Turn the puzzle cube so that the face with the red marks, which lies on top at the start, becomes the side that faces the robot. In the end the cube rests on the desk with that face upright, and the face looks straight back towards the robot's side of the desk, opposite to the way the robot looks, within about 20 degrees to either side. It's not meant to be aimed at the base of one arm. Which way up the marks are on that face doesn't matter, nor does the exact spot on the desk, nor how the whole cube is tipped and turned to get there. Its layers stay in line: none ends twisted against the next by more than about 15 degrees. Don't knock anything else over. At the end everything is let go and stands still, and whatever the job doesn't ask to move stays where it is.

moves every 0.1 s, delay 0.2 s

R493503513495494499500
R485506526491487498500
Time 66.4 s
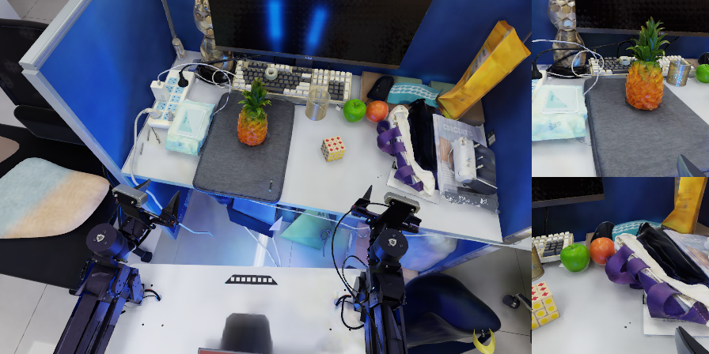C562 R581683339531511595594510468088 L435676341540503592591490460088

R481504533493484497500
R480500534497485497500
R482501532498488497500
R483503532498488497500
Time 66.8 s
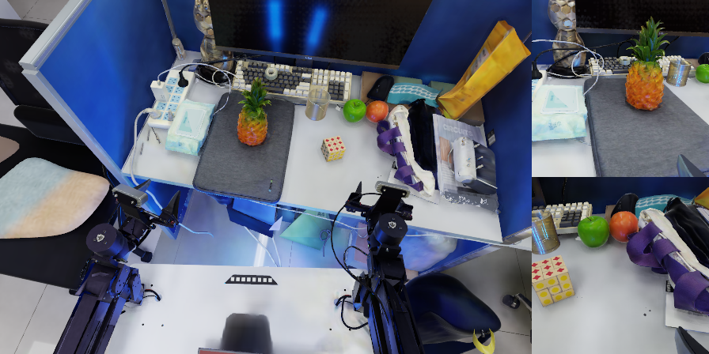C562 R577689348517526595598505481088 L435676341540503592591490460088

R483507532497488498500
R484509530497488498500
R484511529498487498500
R485513529497486498500
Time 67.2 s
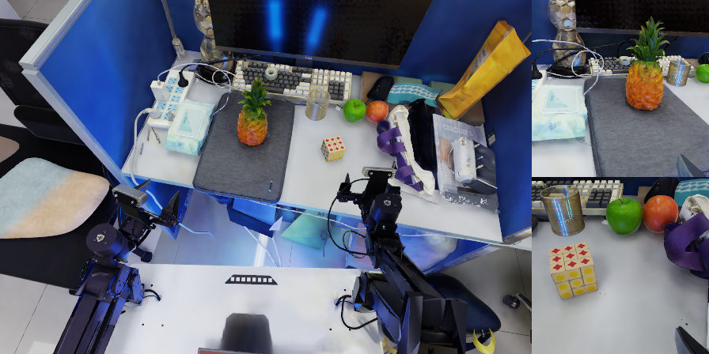C562 R570695359503534594600503496088 L435676341540503592591490460088

R486513527498487498500
R491506518499492498500
R494505514500494498500
R495506514499494499500
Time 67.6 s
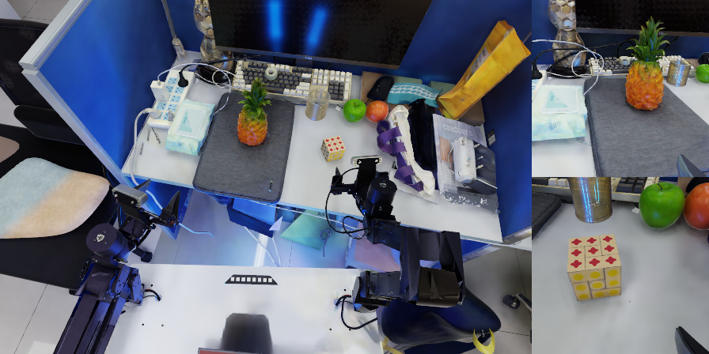C562 R565701369489540591599502511088 L435676341540503592591490460088

R494509513499494499500
R495505511500494499500
R497503510500495499500
R498502509500496499500
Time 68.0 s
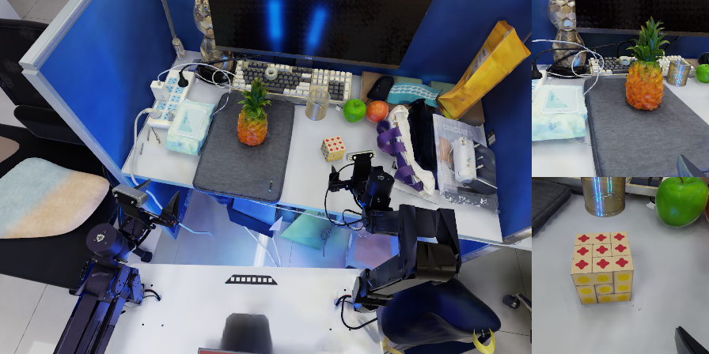C562 R563705373483543589598501518088 L435676341540503592591490460088

R498503507499497499500
R497504506499497500500
R497504506499497500500
R498504505
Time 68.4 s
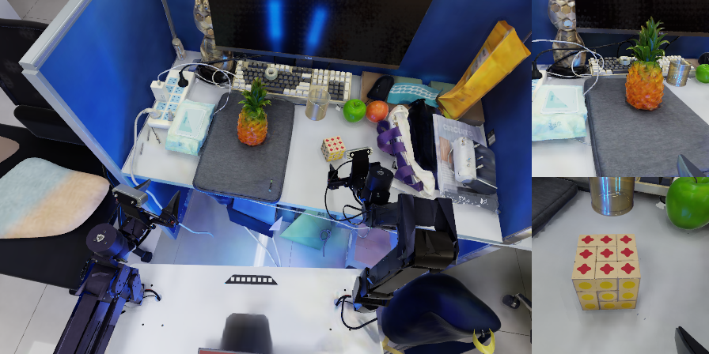C562 R562707376479544587597501523088 L435676341540503592591490460088

R499501503
hold
R500498502
R500497502
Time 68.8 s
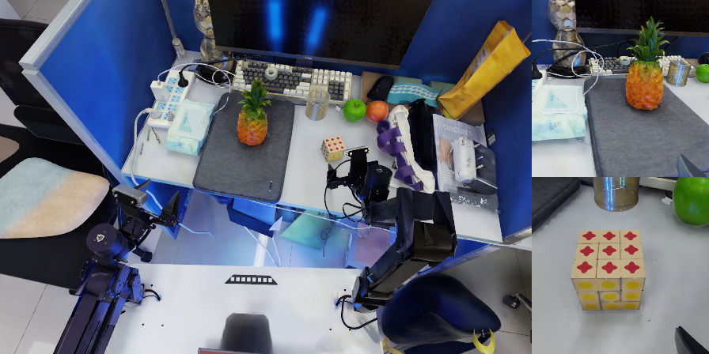C562 R562708377478545586597501524088 L435676341540503592591490460088

R500497501
R500498501
hold
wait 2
R497505514
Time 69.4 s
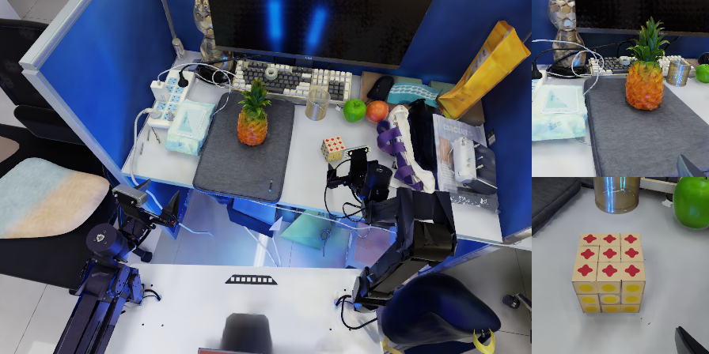C562 R561708378477545587597501525088 L435676341540503592591490460088

R494511527
R494512527500499500500
R494513526
R493514530
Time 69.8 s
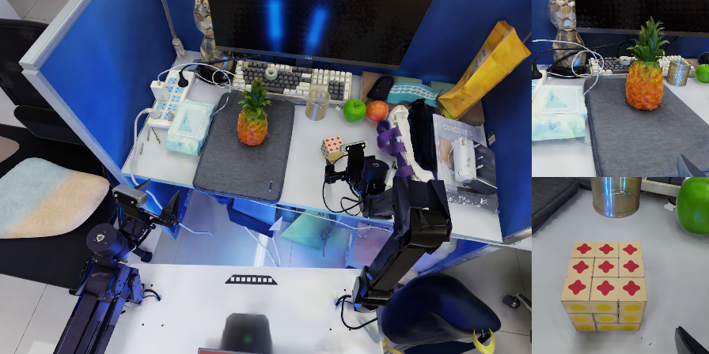C562 R560710384477545586597500526088 L435676341540503592591490460088

R493512522
R495509515
R497508514
R498507511499502500482
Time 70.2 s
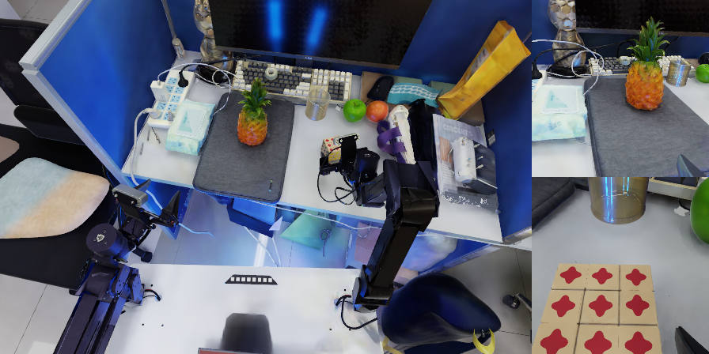C562 R558715393475544586596500527088 L435676341540503592591490460088

R498505507499502500482
R499503503499501500460
R500504500499501500460
R500503499499501500460
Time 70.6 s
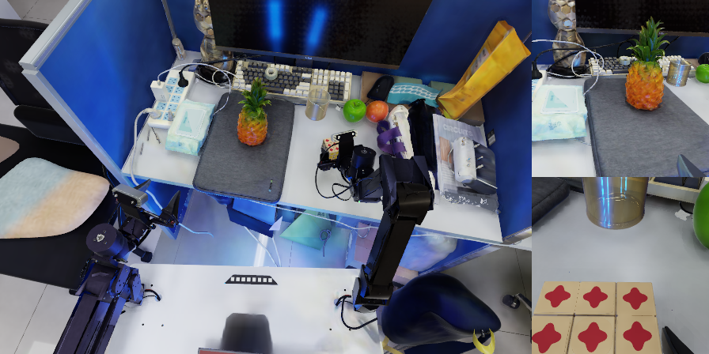C562 R557716397476544587596500526066 L435676341540503592591490460088

R501503499499501500460
R501503499499500500460
R500503499499500500460
R500499499497500498490
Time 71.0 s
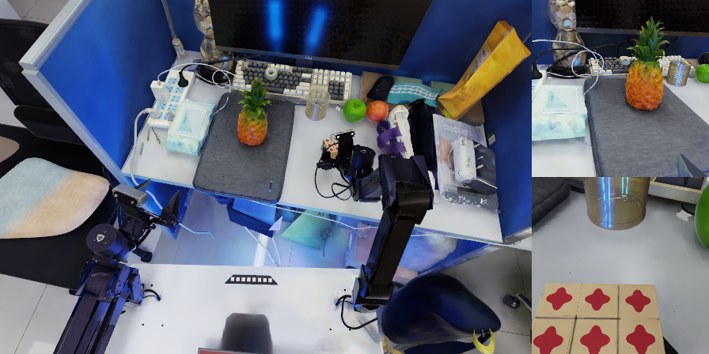C562 R557716398476544587596500526057 L435676341540503592591490460088

R501495499495500495490
R501488498490499490490
R501481498487498485490
R500477499486496483490
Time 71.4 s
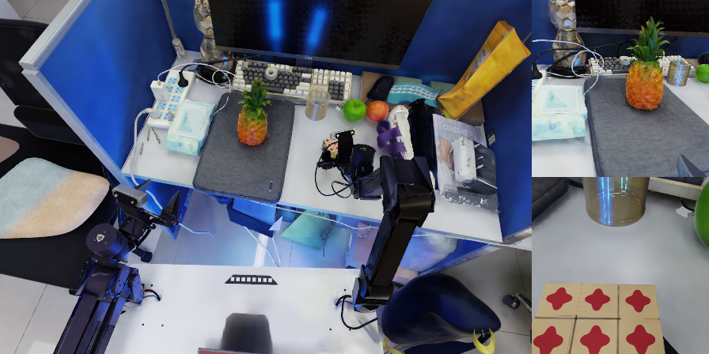C562 R557716397478549584596498526057 L435676341540503592591490460088

R500479497484495483490
R501481495483495484490
R501480495483494484490
R501487496489496490490
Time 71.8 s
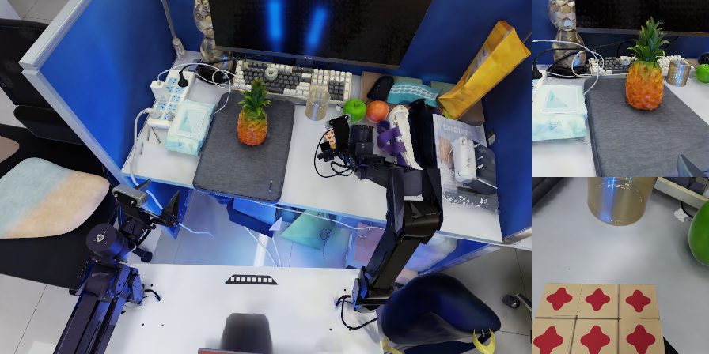C562 R557708398486567573594485532057 L435676341540503592591490460088

R501495495495498495490
R500499496
R500496500
R500496500
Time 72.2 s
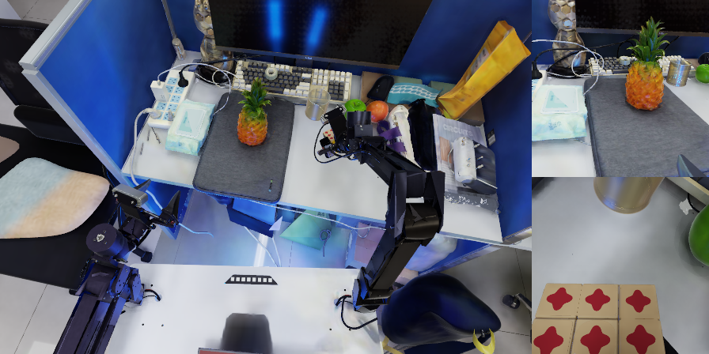C562 R557704397490577563590480538057 L435676341540503592591490460088

R500496501
R500496501
R499497500
R500497500
hold
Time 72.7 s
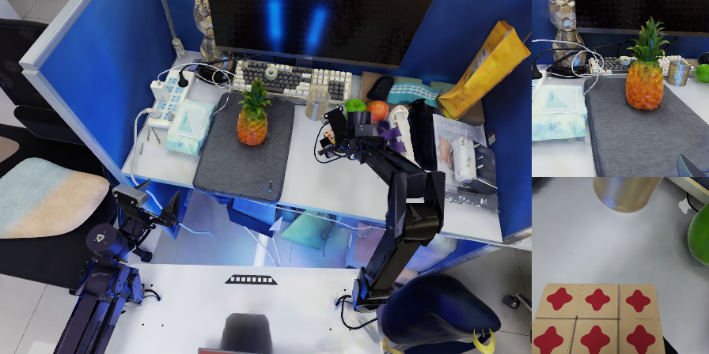C562 R557704396491577564590479538057 L435676341540503592591490460088

hold
hold
R500500501503482485490
R500500500505465469490
R500500500507454460490
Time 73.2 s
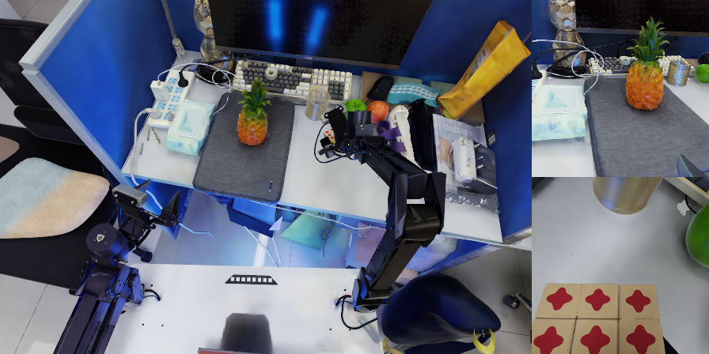C562 R557703396491576564588477541057 L435676341540503592591490460088

R500500500507451457490
R500500500508450456490
R500500500508450456490
R500500500508450456490
